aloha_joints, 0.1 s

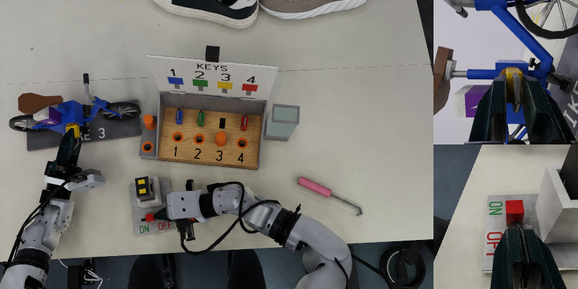R joints -42 -38 62 -1 36 7 37, 209 69 22, -11 91 -41, 99 12 -1, 0. L joints -18 54 -33 28 24 -19 35, 372 237 76, 97 -23 12, 6 -26 -96, 12. Camera 133 -46 835, 27 -1 -96, -3 -100 0
[-0.320, 0.938, -0.577, 0.485, 0.411, -0.337, 0.603, 0.14, -0.741, -0.655, 1.075, -0.012, 0.626, 0.127, 0.654, 0.00]

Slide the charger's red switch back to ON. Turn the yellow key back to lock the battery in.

[-0.320, 0.940, -0.578, 0.487, 0.424, -0.329, 0.603, 0.00, -0.762, -0.591, 1.096, -0.009, 0.611, 0.171, 0.615, 0.00]
